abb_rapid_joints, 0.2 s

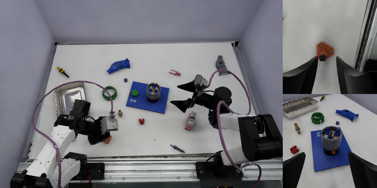R joints 6 83 22 62 -58 -1, 307 -127 158, 43 90 -1, 90 -43 0, 85. L joints -11 52 31 -53 36 63, 141 205 72, 10 -62 -78, -98 -18 2, 37. Camera -155 47 969, 50 -1 -87, -1 -100 1
T_ROB_R: MoveAbsJ [5.9,83.2,21.6,61.9,-57.9,-0.9], vmax, fine, tool0;
T_ROB_R: g_MoveTo 85.5;
T_ROB_L: MoveAbsJ [-10.9,52.1,31.4,-53.4,35.6,63.4], vmax, fine, tool0;
T_ROB_L: g_MoveTo 36.8;

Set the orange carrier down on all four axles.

T_ROB_R: g_MoveTo 86.1;
T_ROB_L: MoveAbsJ [-10.3,53.6,28.7,-47.9,35.9,64.0], vmax, fine, tool0;
T_ROB_L: g_MoveTo 36.2;
